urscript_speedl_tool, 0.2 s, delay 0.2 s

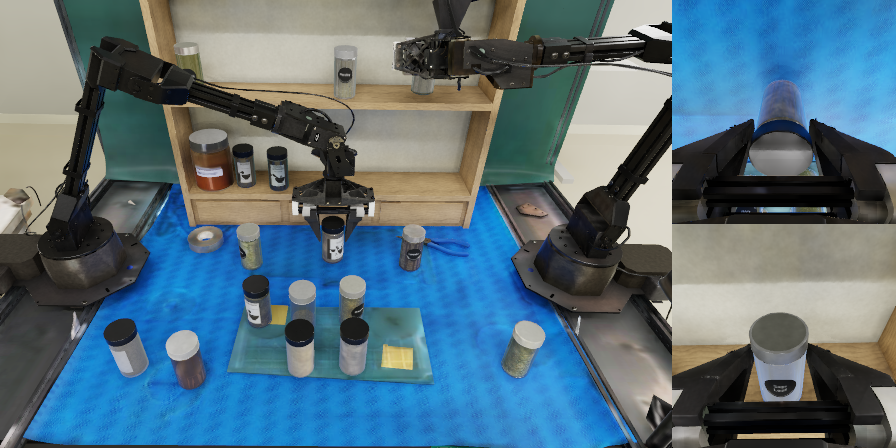R 173 223 830, -2 25 97, 100 0 2, 41. L 5 522 674, 0 100 0, 100 0 0, 42. Camera 603, 1 59 81, 100 -2 0

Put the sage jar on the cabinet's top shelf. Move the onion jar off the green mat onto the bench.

speedl(in_tool([-0.017, 0.002, 0.010, 0.00, 0.00, 0.00]), a=5) # right
rq_move(131) # right
speedl(in_tool([-0.003, 0.000, 0.017, 0.00, 0.00, 0.00]), a=5) # left
rq_move(126) # left
